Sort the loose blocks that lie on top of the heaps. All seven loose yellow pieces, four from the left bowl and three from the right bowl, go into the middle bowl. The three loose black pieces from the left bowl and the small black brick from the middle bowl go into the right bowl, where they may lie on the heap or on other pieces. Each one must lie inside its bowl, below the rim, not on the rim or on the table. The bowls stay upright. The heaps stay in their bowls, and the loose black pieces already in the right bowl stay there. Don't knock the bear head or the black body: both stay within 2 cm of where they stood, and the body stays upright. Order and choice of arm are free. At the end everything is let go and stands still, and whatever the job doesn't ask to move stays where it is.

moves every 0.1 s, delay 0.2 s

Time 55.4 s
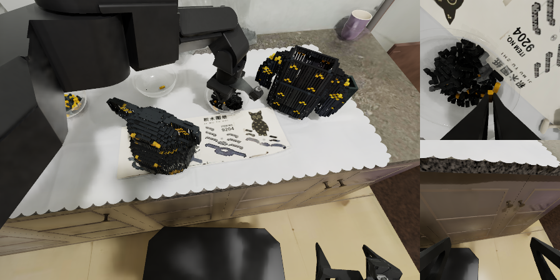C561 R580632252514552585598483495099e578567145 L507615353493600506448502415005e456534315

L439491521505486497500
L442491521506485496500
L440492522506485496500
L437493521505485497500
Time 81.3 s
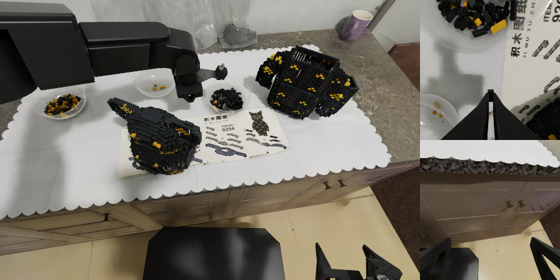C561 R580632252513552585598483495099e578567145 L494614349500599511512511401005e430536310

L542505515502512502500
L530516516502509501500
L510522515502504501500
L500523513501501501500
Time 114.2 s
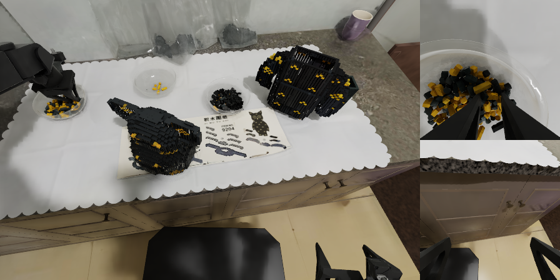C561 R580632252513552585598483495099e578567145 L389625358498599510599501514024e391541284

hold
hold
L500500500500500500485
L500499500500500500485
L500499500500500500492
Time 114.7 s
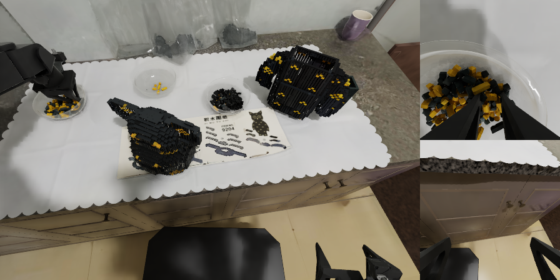C561 R580632252513552585598483495099e578567145 L390625359498599510599501514018e391541284

hold
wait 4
L501492499
L501484498
L507469500
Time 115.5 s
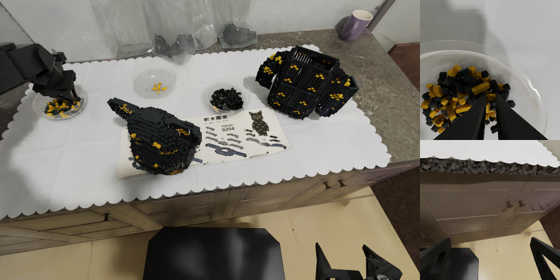C561 R580632252513552585598483495099e578567145 L390625358498599510599501514011e391540284

L509457501502502500500
L531456513504504500500
L555466520504505500500
L574482522503508500500
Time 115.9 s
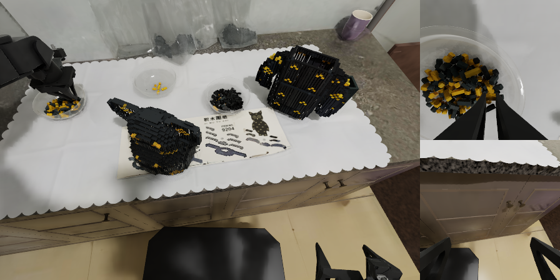C561 R580632252513552585598483495099e578567145 L393618356498600508599501515011e389538283

L586490525503510499500
L584490524502509500500
L576490522502508501500
L571492523503507501500
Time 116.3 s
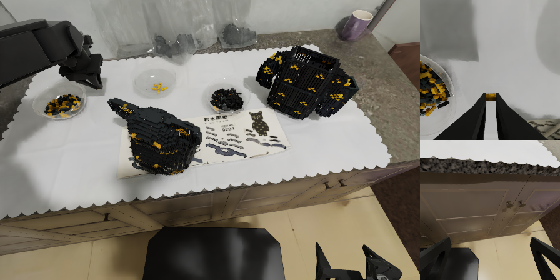C561 R580632252513552585598483495099e578567145 L419614362499600509600500510011e396538290

L568495522503506501500
L549510519502505501500
L528523518502503501500
L504528512
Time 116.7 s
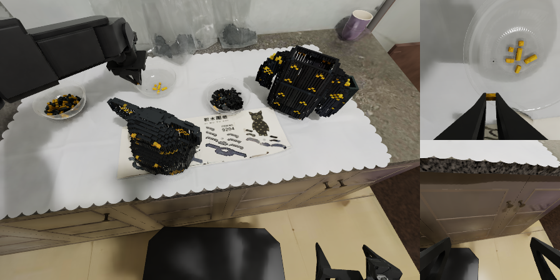C561 R580632252513552585598483495099e578567145 L448615368501599511600499500011e410542300

L494532504499498502500
L490524501
L490513502
L498503503
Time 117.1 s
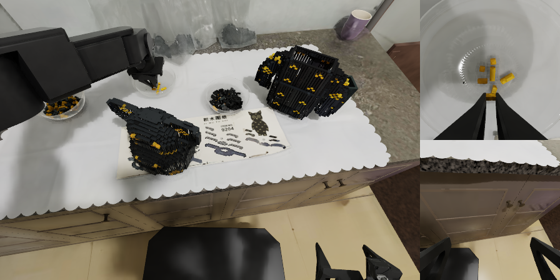C561 R580632252513552585598483495099e578567145 L454624373501599512600499499011e420546305

hold
hold
L498500501
L498500501
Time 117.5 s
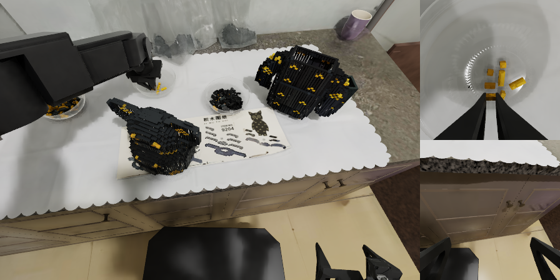C561 R580632252513552585598483495099e578567145 L453626373500599512600500500011e420547304

hold
hold
hold
hold
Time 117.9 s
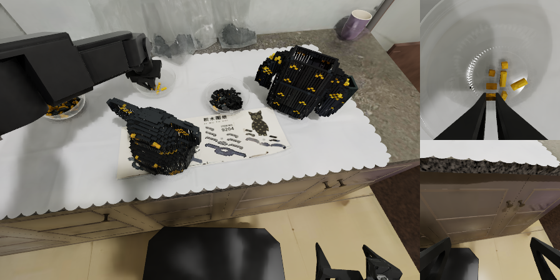C561 R580632252513552585598483495099e578567145 L452626373500599512600501500011e420547305

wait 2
L500493499500500500512
L500486498500500500512
L497471497501500500509
L496460496502499500500
L470454496504496500500
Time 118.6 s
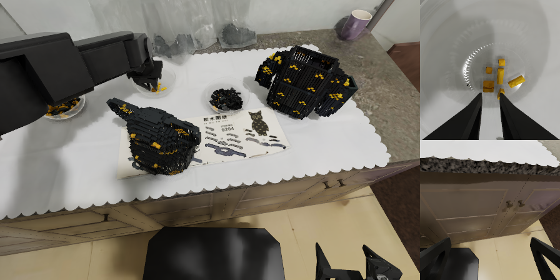C561 R580632252513552585598483495099e578567145 L454626372500599510600501499022e419547304

L454458494505495500500
L439476488503492500500
L436486487503491499500
L437490488504491499500
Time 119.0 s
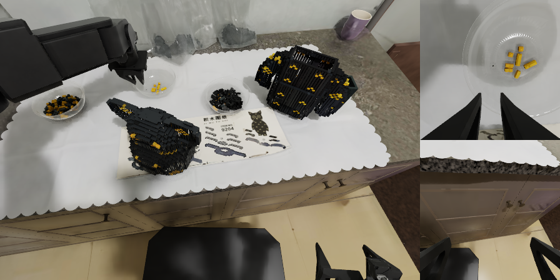C561 R580632252513552585598483495099e578567145 L441615368497599513600502505023e408541299

L438492486503490499500
L437498482502490499500
L436500481502490499500
L436500482501490499500
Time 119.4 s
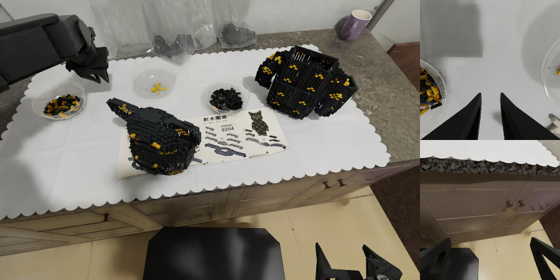C561 R580632252513552585598483495099e578567145 L414611364495598518598502519023e394537288

L435499484501490500500
L445508489501492500500
L455516492501493499500
L472523496500494499500
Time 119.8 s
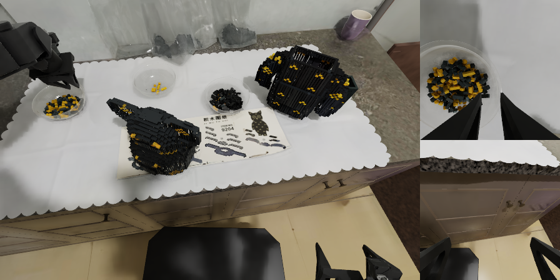C561 R580632252513552585598483495099e578567145 L394612360494598519596501527023e387537280

L484523499500496500500
L495514501
L504509502
L502502502
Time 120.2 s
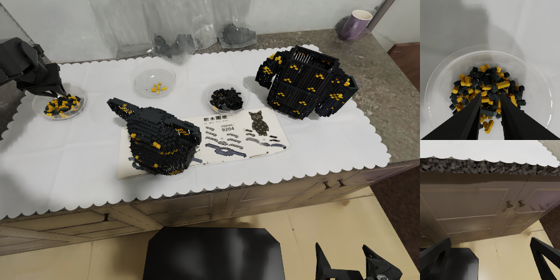C561 R580632252513552585598483495099e578567145 L383620359491598519595502532023e386539279

hold
hold
hold
hold
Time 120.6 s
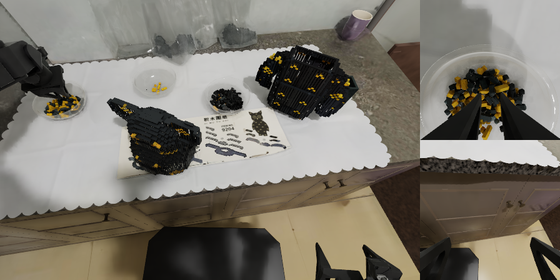C561 R580632252513552585598483495099e578567145 L383621359492598519595502532023e387540280

hold
hold
hold
hold
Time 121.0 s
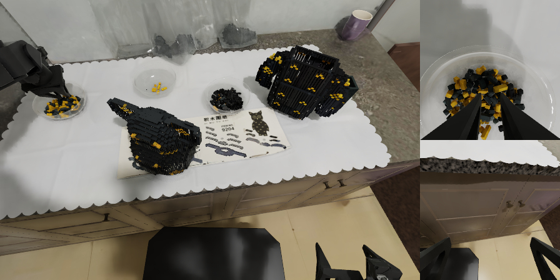C561 R580632252513552585598483495099e578567145 L383621359493598520595501533023e388541280

hold
L500502500
L500504500
L500508501
L501510502
L503508503
L502505502
L501502502
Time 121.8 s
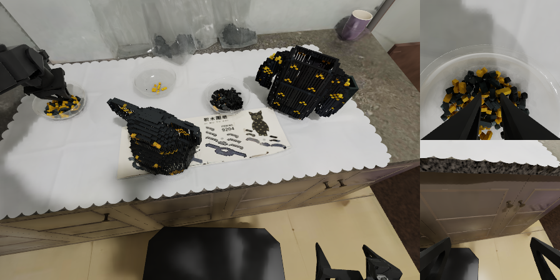C561 R580632252513552585598483495099e578567145 L383624359493598519594501533023e388542281

hold
L502501501
L503500501
L503500502
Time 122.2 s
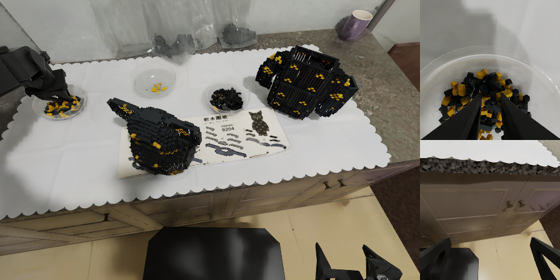C561 R580632252513552585598483495099e578567145 L383625359492598519594501533023e389542281

L502500501
hold
hold
hold
L500499500500499500483
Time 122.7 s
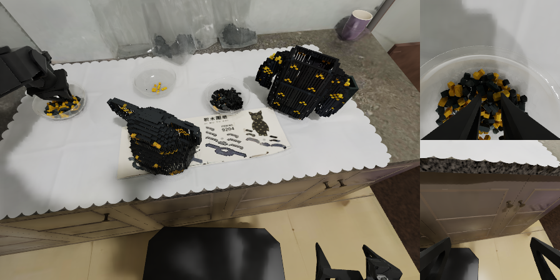C561 R580632252513552585598483495099e578567145 L383625360493598519594501533023e389543281

L500500500500499500483
L500500500500500499493
hold
hold
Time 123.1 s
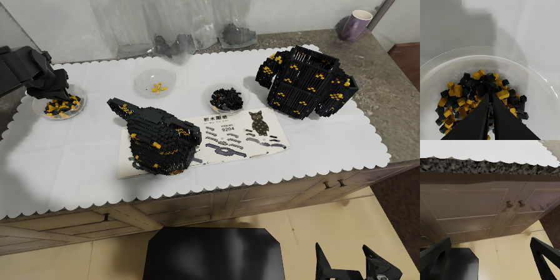C561 R580632252513552585598483495099e578567145 L384625360493598520594500533005e389543281

hold
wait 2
L501492499
L502485498
L508470497500503500500
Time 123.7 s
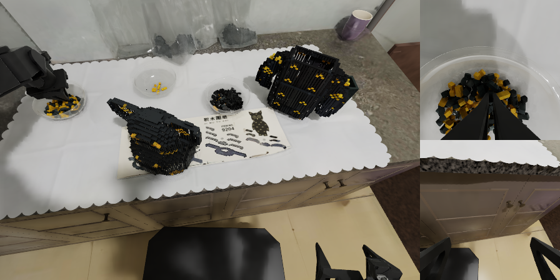C561 R580632252513552585598483495099e578567145 L383625359493598519594500534005e388542281

L512458496501505501500
L530457500503507501500
L552464504503509501500
L572482503500514501500
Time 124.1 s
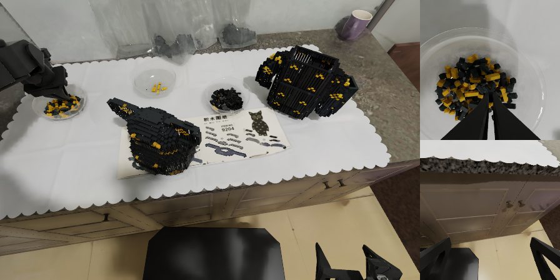C561 R580632252513552585598483495099e578567145 L388616356493598517594501533005e387540279

L581489506500516500500
L583491508501516500500
L578490506501516500500
L574490505500515500500
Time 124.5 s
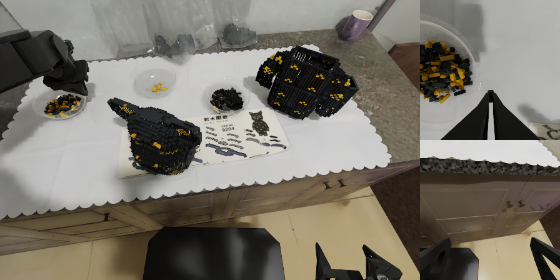C561 R580632252513552585598483495099e578567145 L410614355494599516598502521005e388538281

L573490505500515501500
L573490506501516501500
L573490505501516501500
L570490504500515502500
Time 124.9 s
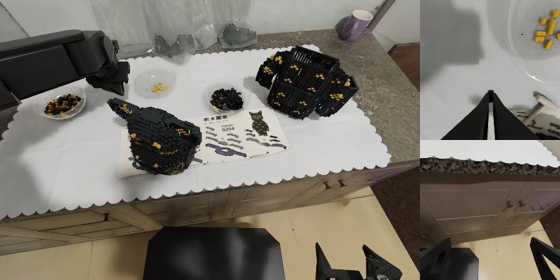C561 R580632252513552585598483495099e578567145 L442614356497599515600503500005e400541292

L571490505501515501500
L571489506501515501500
L567491505501514502500
L566491507501513502500
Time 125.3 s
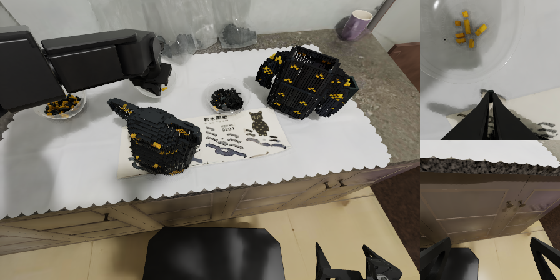C561 R580632252513552585598483495099e578567145 L471614354499599512598503480005e416543303

L565491508501511502500
L563492509502510502500
L561493509502509502500
L546504510501506502500e549493511
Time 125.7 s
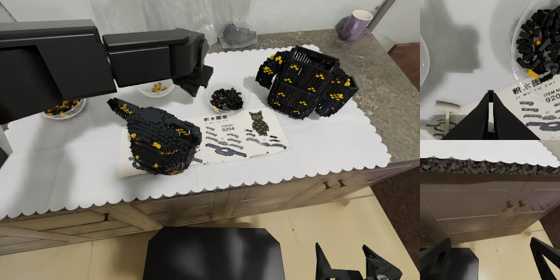C561 R580632252513552585598483495099e578567145 L498614354501599511593503464005e435543311

L533514513502505502500e542498507
L511519514502502503500
L499522512502500503500
L493519507
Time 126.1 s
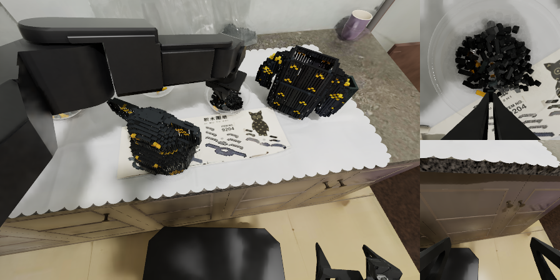C561 R580632252514552585598483495099e578567145 L516618356501599512590504456005e452544314

L494516501
L498505501
L500499502
L499499502
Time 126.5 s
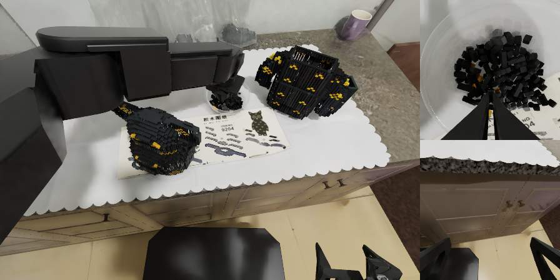C561 R580632252513552585598483495099e578567145 L514623357500599511590505457005e454546313

L499499502
L499499502
L499499502
hold
L500498501
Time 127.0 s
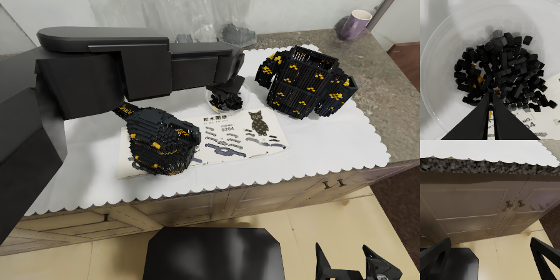C561 R580632252513552585598483495099e578567145 L514623357499599512590506457005e454546313

L500498501
L500498501
L500498501
hold
L500492499500500500516
L500485498500500500516
L501471497501501499511
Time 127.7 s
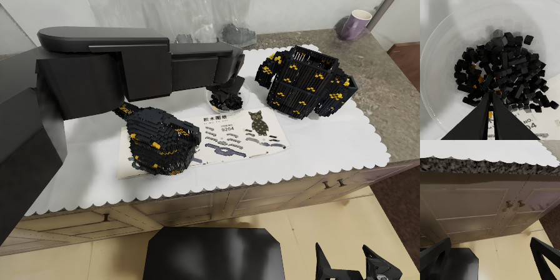C561 R580632252513552585598483495099e578567145 L513624357499599512590506457009e454545313

L502456498
L498443497506500499500
L494437496509499499500
L490448488508501499500
